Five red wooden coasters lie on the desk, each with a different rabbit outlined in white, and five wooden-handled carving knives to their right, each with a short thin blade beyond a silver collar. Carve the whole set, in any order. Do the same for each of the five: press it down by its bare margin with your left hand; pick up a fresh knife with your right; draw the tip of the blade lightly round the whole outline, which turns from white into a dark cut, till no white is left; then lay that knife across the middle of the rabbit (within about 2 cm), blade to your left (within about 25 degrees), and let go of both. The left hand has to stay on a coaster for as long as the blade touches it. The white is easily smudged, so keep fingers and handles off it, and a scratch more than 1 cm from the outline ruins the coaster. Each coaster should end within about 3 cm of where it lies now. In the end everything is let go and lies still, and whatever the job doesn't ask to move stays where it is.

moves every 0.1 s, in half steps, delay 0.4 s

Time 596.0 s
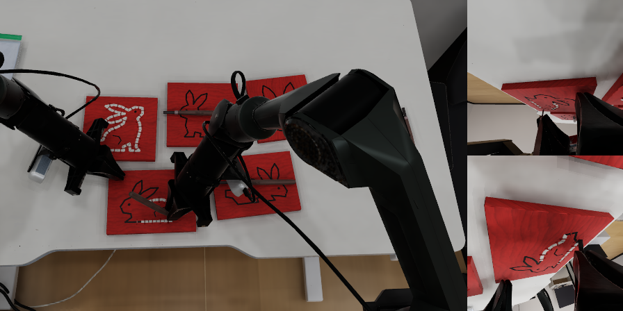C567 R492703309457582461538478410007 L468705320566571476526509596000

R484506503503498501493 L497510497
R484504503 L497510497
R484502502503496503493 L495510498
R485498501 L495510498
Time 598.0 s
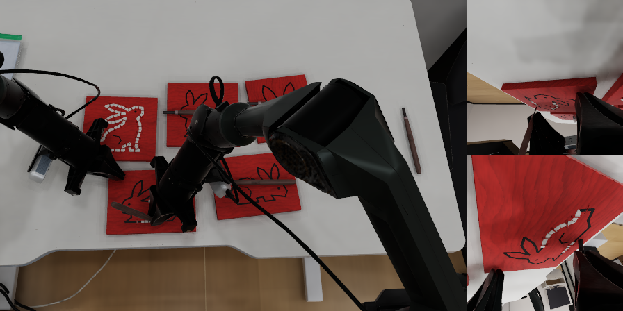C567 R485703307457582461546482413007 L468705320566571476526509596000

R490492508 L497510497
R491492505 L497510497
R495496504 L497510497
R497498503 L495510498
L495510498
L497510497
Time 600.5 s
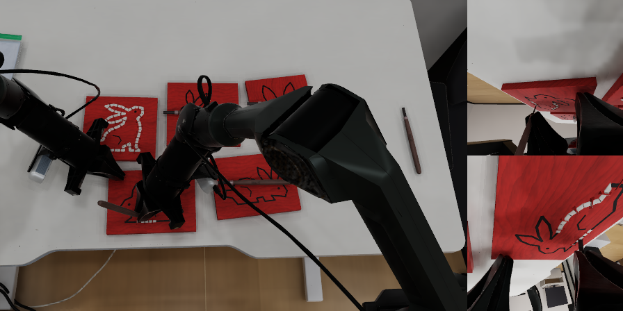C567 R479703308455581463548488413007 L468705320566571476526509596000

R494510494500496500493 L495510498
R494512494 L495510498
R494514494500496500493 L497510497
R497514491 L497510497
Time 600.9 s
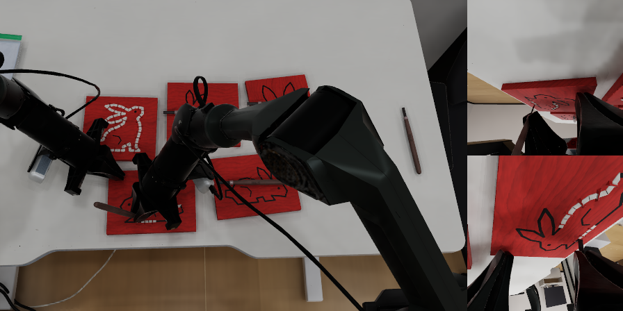C567 R477702308455581464549489414007 L468705320566571476526509596000

R499512490498496501493 L497510497
R497510491 L495510498
R495508491500494500493 L495510498
R497490491501496502493 L495510498
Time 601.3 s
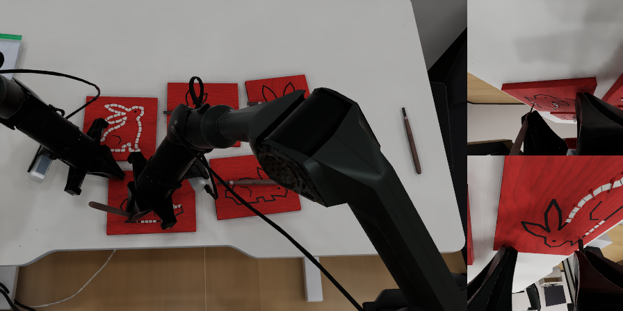C567 R475702308454581464550490414007 L468705320566571476526509596000

R503474490 L497510497
R524476496497500499493 L497510497
R541480502497506497493 L495510498
R564494507493510492493 L495510498
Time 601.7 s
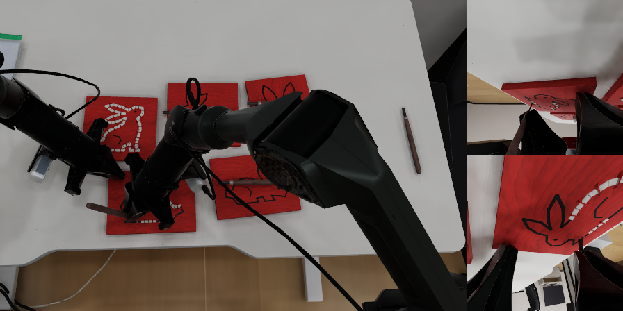C567 R474702308454581464550491414007 L468705320566571476526509596000

R577502515490514489493 L495510498
R556504514493512492493 L497510497
R553504511494510494493 L497510497
R551504507494510494493 L495510498
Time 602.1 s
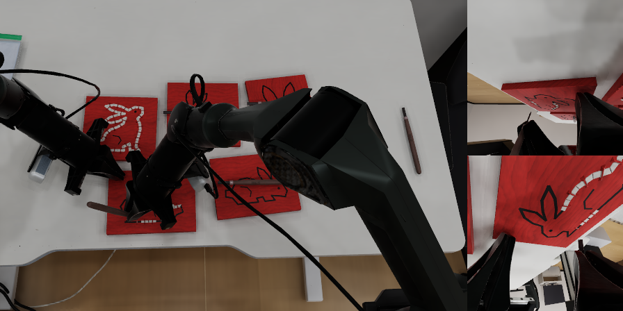C567 R476698308453581465549491414007 L468705320566571476526509596000

R551504505492510494493 L495510498
R541502507494508496493 L497510497
R534506505494506496493 L495510498
R528508501494504496493 L495510498
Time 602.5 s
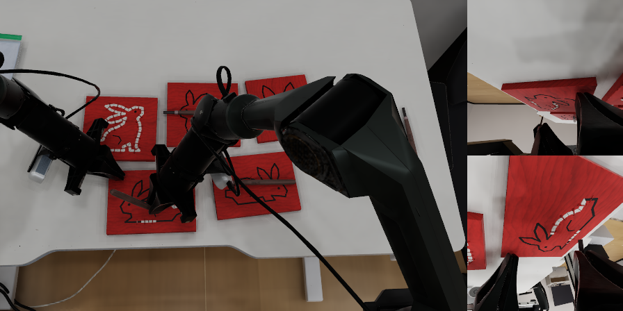C567 R485698311454582465542486410007 L468705320566571476526509596000

R527512499494504496493 L497510497
R528514496494504496493 L497510497
R528514494492502496493 L495510498
R528516494492502496493 L495510498
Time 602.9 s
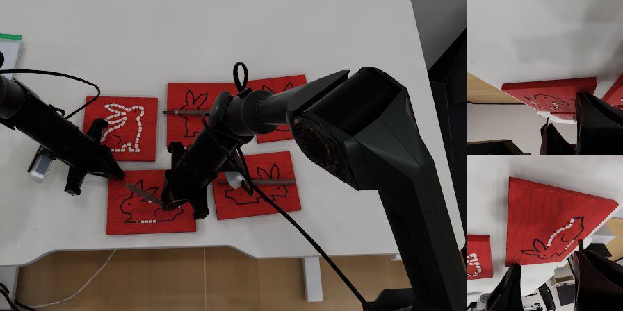C567 R490699313454582466537483409007 L468705320566571476526509596000

R523518492494502496493 L495510498
R519520487494500496493 L495510498
R516518486494498496493 L495510498
R514516486495498498493 L497510497
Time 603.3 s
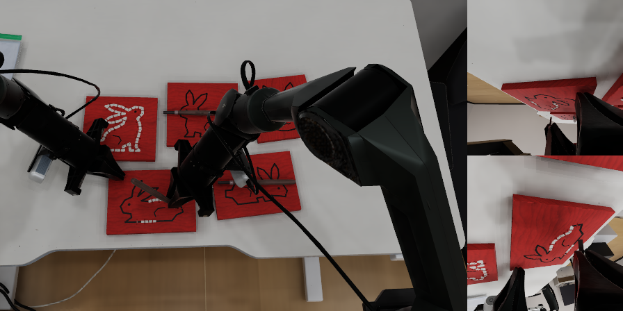C567 R493699314454582466534482408007 L468705320566571476526509596000

R512514487 L497510497
R513512489 L495510498
R513512489 L495510498
R511510490 L497510497
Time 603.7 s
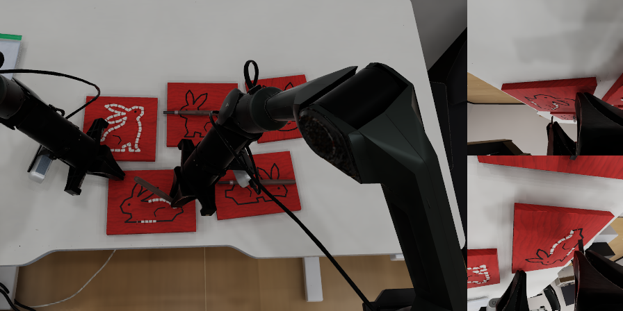C567 R494700314454582466533481408007 L468705320566571476526509596000

R506506492 L497510497
R502502495 L495510498
L495510498
L497510497
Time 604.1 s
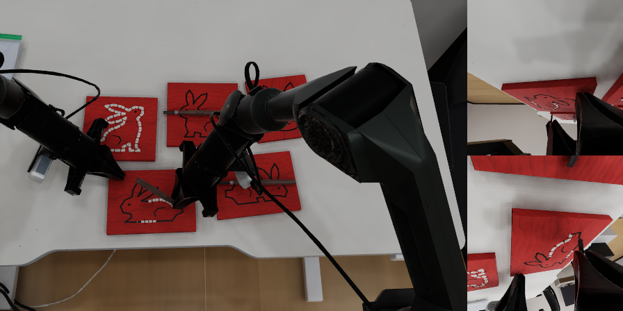C567 R495701314454582465534480408007 L468705320566571476526509596000

L497510497
L495510498
L495510498
L497510497
R499508498499502498493 L497510497
R497514499497502499493 L495510498
R497516503 L495510498
R494512508 L497510497
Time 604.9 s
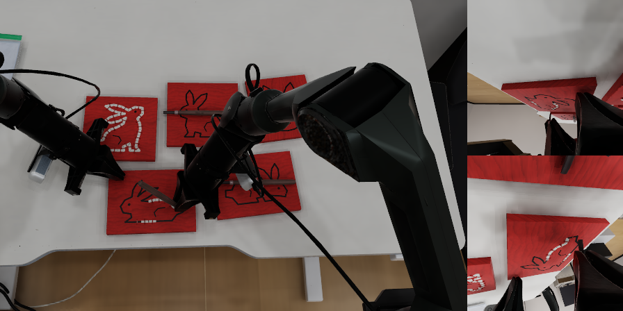C567 R496702313455582464534479408007 L468705320566571476526509596000

R492506513 L497510497
R491506518 L497510497
R492502520506502500493 L495510498
R495498521506502500493 L497510497
R494500519508502499493 L497510497
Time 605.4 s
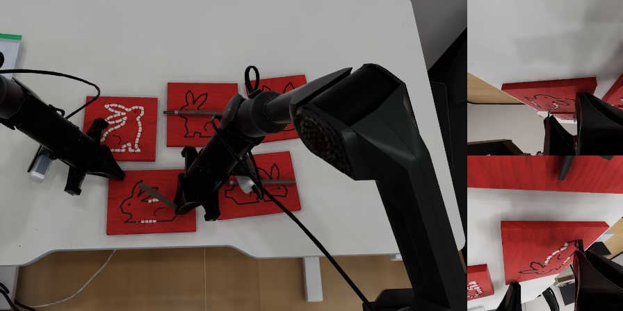C567 R496703312455581462534476409007 L468705320566571476526509596000

R490504519508500499493 L495510498
R488504519509500501493 L495510498
R485506518509500501493 L497510497
R488506513506498500493 L497510497
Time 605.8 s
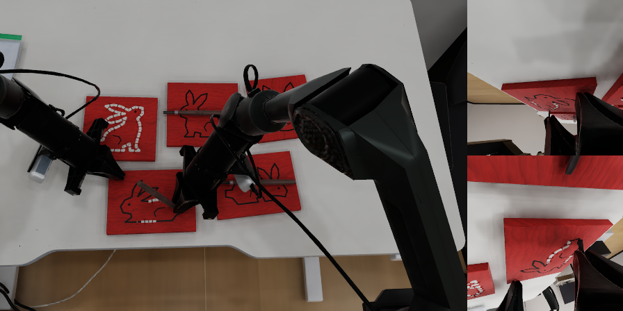C567 R495703313454581462534476409007 L468705320566571476526509596000

R485506512506498500493 L497510497
R484502510507498502493 L497510497
R485498505507498502493 L497510497
R486500507506498500493 L495510498
R486504507506498500493 L495510498
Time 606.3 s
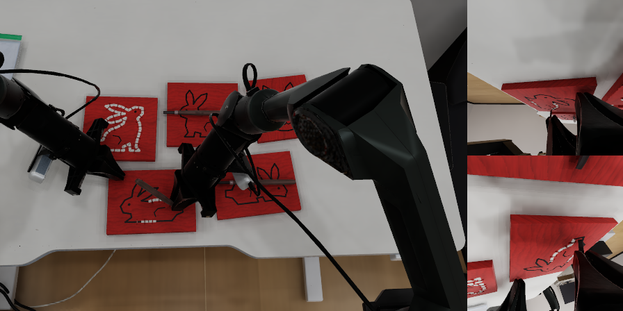C567 R494703314454581463534478409007 L468705320566571476526509596000

R484506510506498500493 L497510497
R486506514506498500493 L497510497
R486506515507500502493 L495510498
R488506515507500502493 L496510499
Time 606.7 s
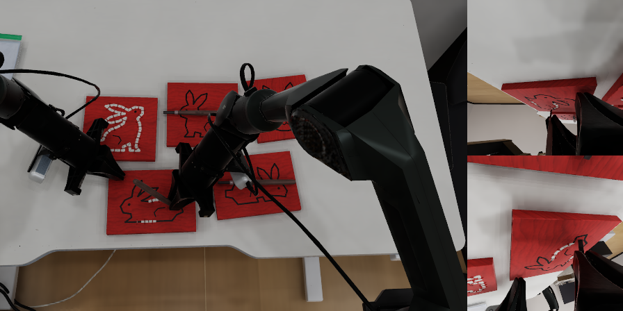C567 R493703314454581463535478409007 L468705320566571476526509596000

R489502517509500501493 L497510497
R487498517509500501493 L497510497
R485500518509500501493 L497510497
R481504519509500501493 L495510498
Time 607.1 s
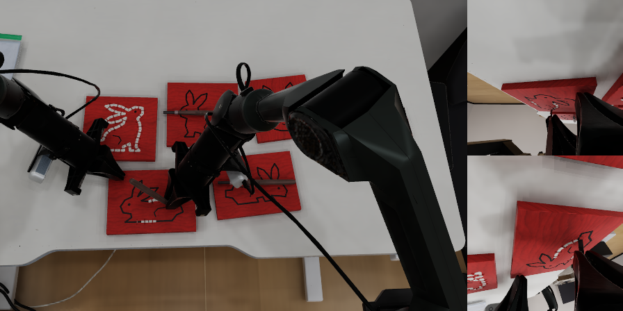C567 R491703314453581464536479409007 L468705320566571476526509596000

R483504517507498502493 L495510498
R482506515507498502493 L497510497
R484506514507498502493 L497510497
R485504512507498502493 L497510497
R485502512507498502493 L495510498
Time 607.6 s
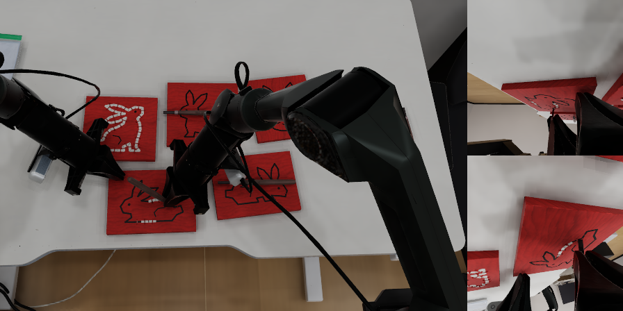C567 R490703315453581465536481409007 L468705320566571476526509596000

R485498512507498502493 L495510498
R482500510507498502493 L497510497
R482504509507498502493 L497510497
R482504509507498502493 L497510497
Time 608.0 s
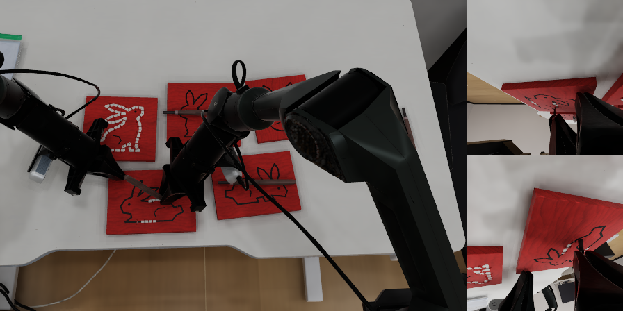C567 R489703316452581465537483409007 L468705320566571476526509596000

R482506509507498502493 L497510497
R482506509507498502493 L495510498
R480504509507498502493 L497510497
R481502507507496502493 L497510497
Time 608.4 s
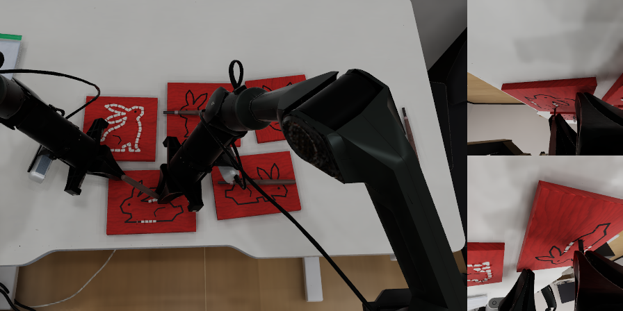C567 R487703317452581466538484409007 L468705320566571476526509596000

R480498505507496502493 L497510497
R482500504507498502493 L497510497
R482504504506498500493 L495510498
R481504507507498502493 L495510498
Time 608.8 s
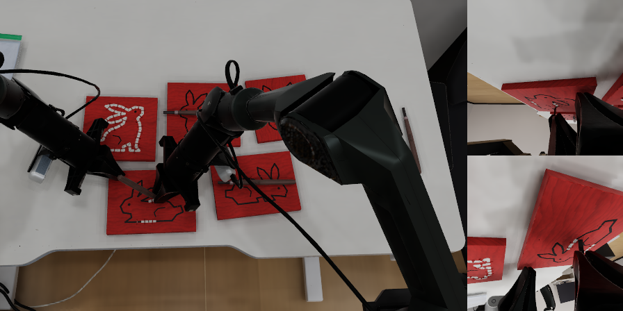C567 R486703317451581466539485409007 L468705320566571476526509596000

R479506507507498502493 L497510497
R481506507507496502493 L497510497
R482504504506498500493 L495510498
R482504504506498500493 L495510498
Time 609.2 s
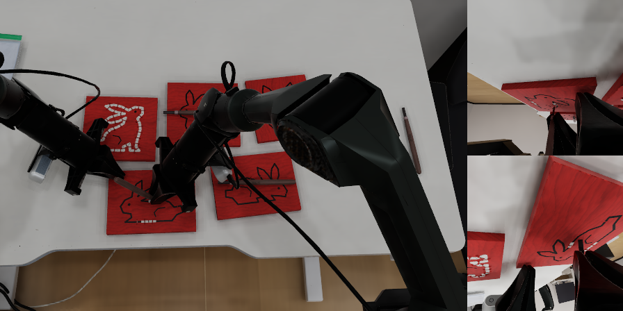C567 R484703316451580466540486410007 L468705320566571476526509596000

R484502502506498500493 L497510497
R487490505507498502493 L497510497
R491478505507498502493 L495510498
R480464492510494503493 L497510497
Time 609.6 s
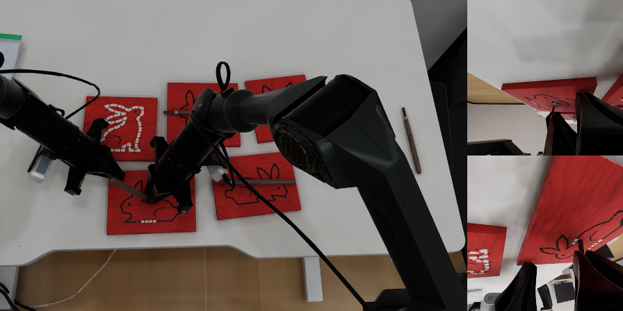C567 R482703316451580466541487410007 L468705320566571476526509596000

R470450481511490507493 L497510497
R462444471511488507493 L495510498
R461442467512486509493 L495510498
R472458480508492506493 L497510497
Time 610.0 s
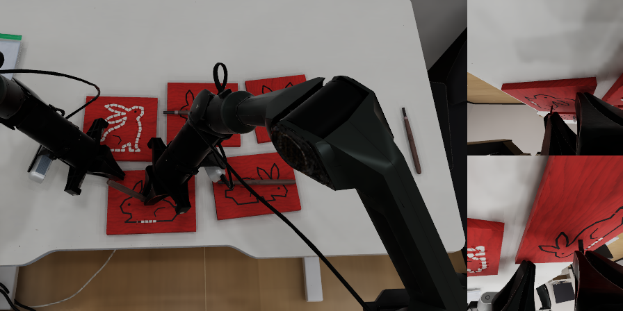C567 R481702316451580466542488410007 L468705320566571476526509596000

R483474493508496504493 L497510497
R491486503505500502493 L495510498
R494490506 L495510498
R493490509 L496510499
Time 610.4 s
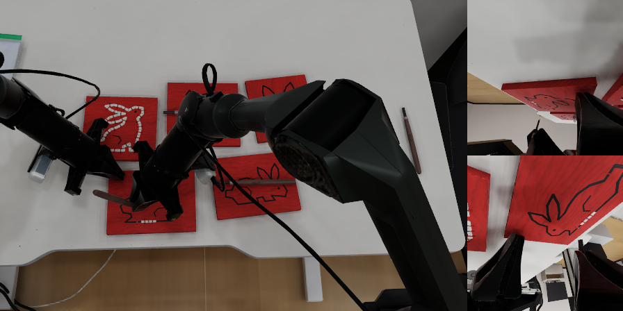C567 R476695310451580465549492413007 L468705320566571476526509596000

R493490509 L497510497
R494490508 L497510497
R494494506 L497510497
R497496503 L495510498
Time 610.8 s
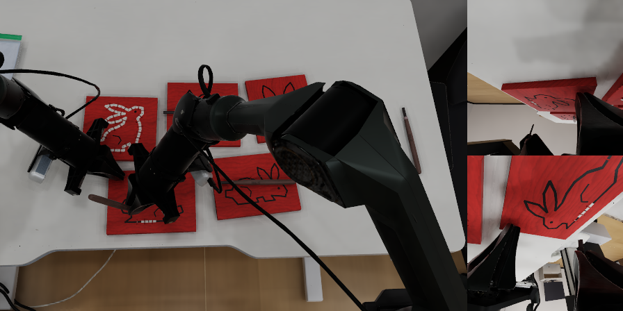C567 R476694309451580465550493414007 L468705320566571476526509596000

L495510498
L497510497
L497510497
L496510499
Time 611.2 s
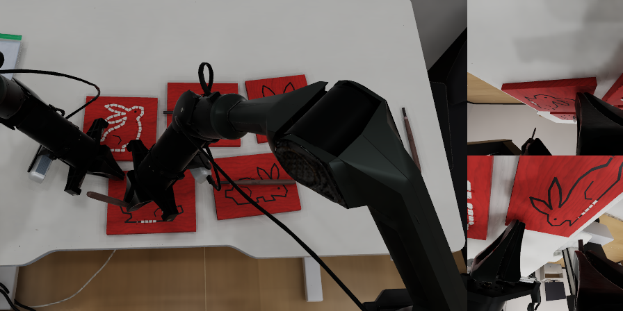C567 R475693310450580467549495413007 L468705320566571476526509596000

R517514494496502495493 L495510498
R533526491492504490493 L497510497
R531524491492502490493 L497510497
R535528490492504488493 L495510498
R539532490490504489493 L495510498
R542536487487504488493 L497510497
R534532488490504489493 L497510497
R524530489493502492493 L497510497
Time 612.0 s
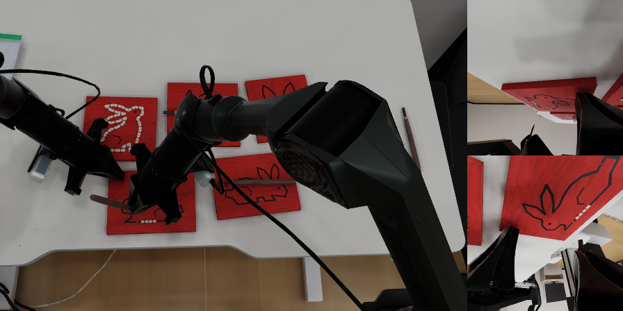C567 R477694309452581466549492413007 L468705320566571476526509596000

R518530490494500496493 L495510498
R514528491494500496494 L495510498
R511526494 L497510497
R509522497 L495510498
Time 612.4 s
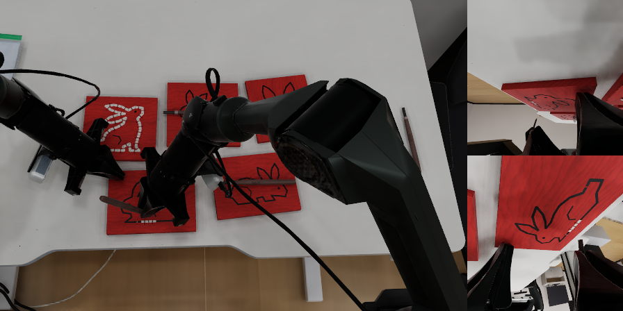C567 R481697308455582464547488412007 L468705320566571476526509596000

R506524500 L497510497
R504526501 L497510497
R503522503 L497510497
R501520504 L495510498
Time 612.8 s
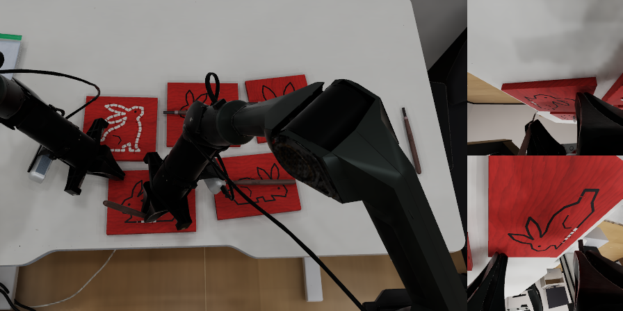C567 R482700307456582463547485413007 L468705320566571476526509596000

R501518504 L495510498
R501514504 L495510498
R501512504 L497510497
R501510504 L497510497
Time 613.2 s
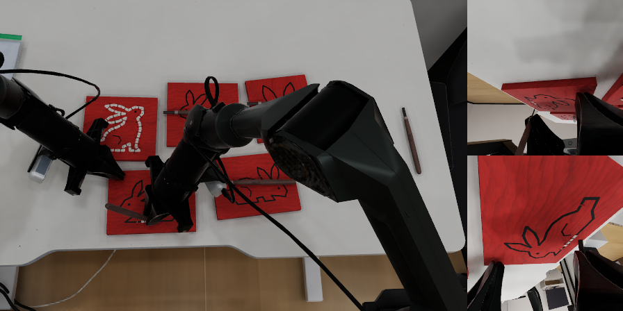C567 R483702307457582462547484413007 L468705320566571476526509596000

R501510504 L495510498
R503510503 L495510498
R503508503 L497510497
R503506501 L497510497
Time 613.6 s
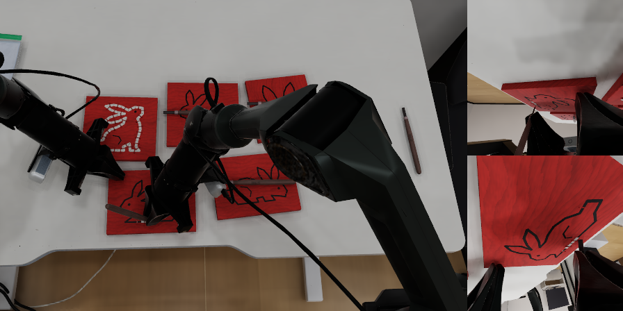C567 R483703307457582462547484413007 L468705320566571476526509596000

R503506501 L497510497
R503506501 L495510498
R503506501 L495510498
R503506501 L495510498
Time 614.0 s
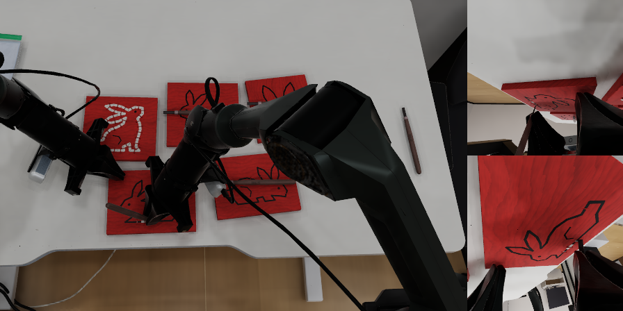C567 R483703307456582462546484413007 L468705320566571476526509596000

R503504501 L496510499
R503504501 L497510497
R502504499 L497510497
R502504499 L497510497
L495510498
L495510498
L497510497
L497510497
L497510497
R499502498 L495510498
R497502499 L495510498
R494502500 L495510498
R492502501 L497510497
R491502503503498501493 L497510497
R491502503 L495510498
R488500502 L495510498
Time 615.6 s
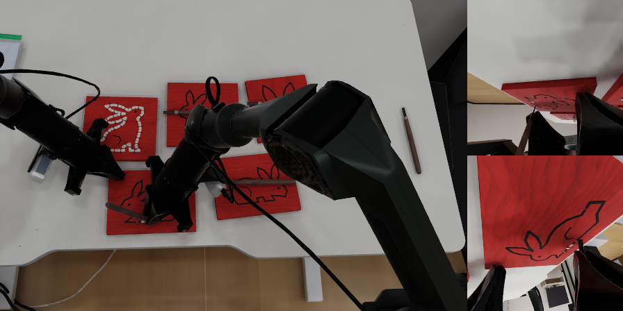C567 R483703307456581461546483413007 L468705320566571476526509596000

R486498503 L497510497
R484500502504498501493 L497510497
R484500502 L497510497
R485502499505498502493 L495510498
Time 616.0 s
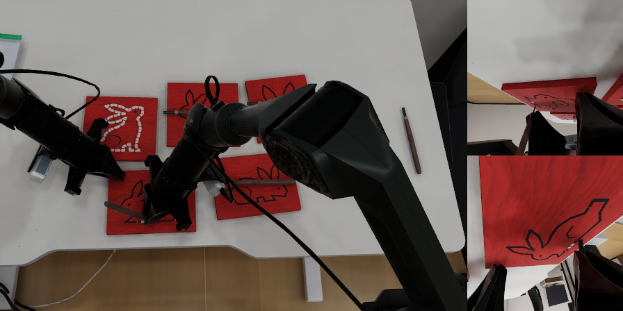C567 R482703307456580460547483413007 L468705320566571476526509596000

R487502498 L495510498
R487502498 L497510497
R484502497504498501493 L497510499
R484502497 L495510498
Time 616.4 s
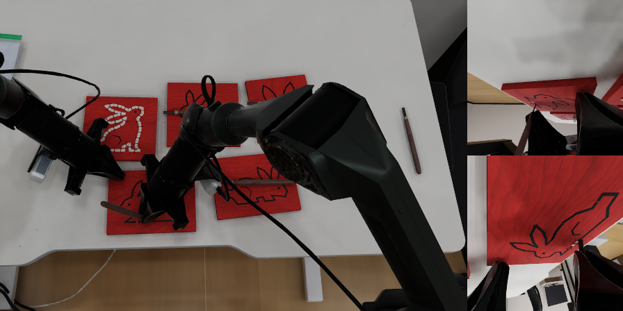C567 R480703308455580461548484413007 L468705320566571476526509596000

R484502497504498501493 L495510498
R486500496 L495510498
R486498496504496501493 L497510497
R486500496 L497510497
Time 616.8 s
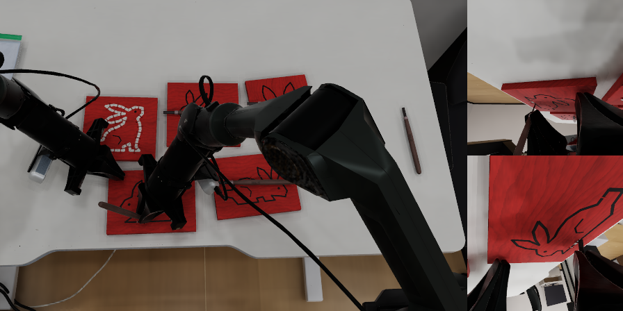C567 R479703308455580461548485414007 L468705320566571476526509596000

R483500495 L495510498
R483500495503498501493 L495510498
R485502495 L497510497
R487502494503498501493 L497510497
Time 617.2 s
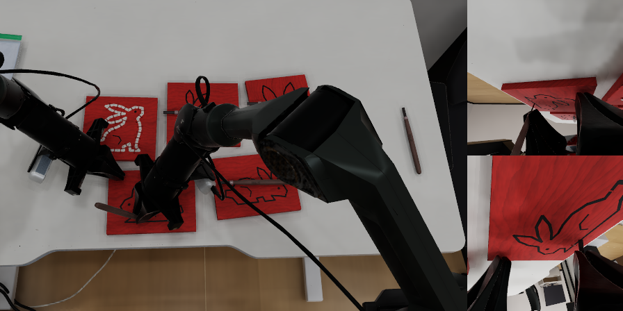C567 R478703308455580461549487414007 L468705320566571476526509596000

R487502494 L495510498
R487502494503498501493 L497510497
R487502494 L495510498
R487500494503498501493 L497510497
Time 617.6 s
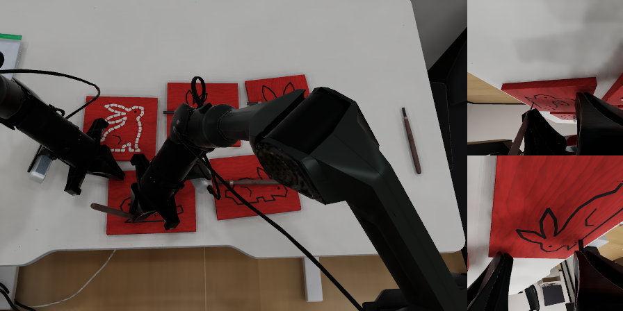C567 R476703308455581462550488414007 L468705320566571476526509596000

R487498494 L497510497
R489486493503498503493 L495510498
R491474493 L495510498
R496444506506500506493 L495510498
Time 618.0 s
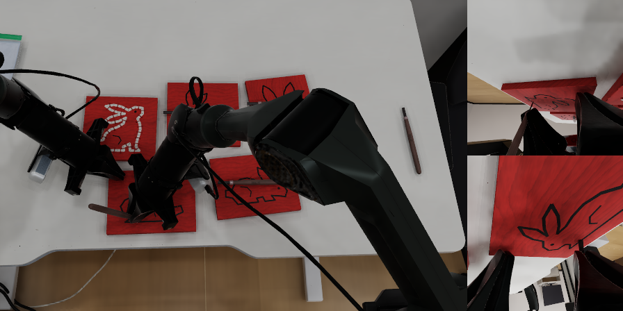C567 R475703308454580462551488415007 L468705320566571476526509596000

R500412517510504509493 L497510497
R497418516508502510493 L497510497
R491434512505500509493 L497510497
R493460505502500506493 L495510498
